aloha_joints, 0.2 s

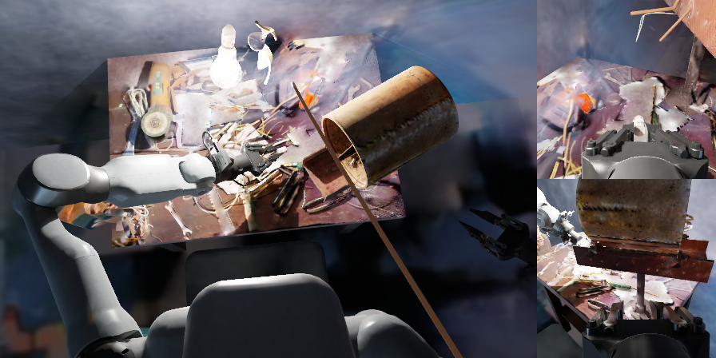R joints 34 -50 -70 98 53 0 -79, 217 -510 335, 64 56 -53, 66 -75 0, 39. L joints 154 67 -75 -91 -85 -13 -6, 481 -113 128, 33 -79 -52, -92 -40 1, 17. Camera 105 -43 1339, 24 -2 -97, -10 -100 0
[2.694, 1.164, -1.302, -1.590, -1.478, -0.224, -0.097, 0.19, 0.600, -0.867, -1.229, 1.705, 0.930, 0.006, -1.377, 0.44]

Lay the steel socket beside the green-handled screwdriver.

[2.799, 1.315, -1.287, -1.351, -1.540, -0.266, -0.042, 0.00, 0.600, -0.867, -1.229, 1.705, 0.930, 0.006, -1.377, 0.45]
